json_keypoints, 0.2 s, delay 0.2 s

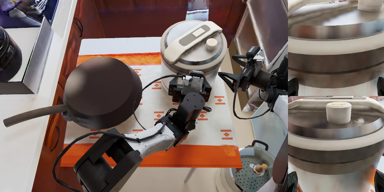R 464 -219 216, 62 76 -17, 77 -64 -2, 89. L 430 -87 198, 97 -17 -15, -17 -99 -2, 88. Camera -1 19 852, 49 7 -87, 2 -100 -7
{"right": {"points": [389.2, -310.9, 237.3, 422.1, -184.9, 217.2, 506.0, -253.9, 215.5]}, "left": {"points": [312.7, -66.9, 216.6, 420.5, -139.8, 197.5, 438.8, -33.7, 199.3]}}

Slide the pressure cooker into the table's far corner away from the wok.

{"right": {"points": [389.2, -310.8, 237.2, 422.2, -185.0, 217.1, 505.8, -253.7, 215.5]}, "left": {"points": [332.4, -57.8, 238.1, 442.8, -129.1, 230.5, 458.6, -22.5, 226.3]}}
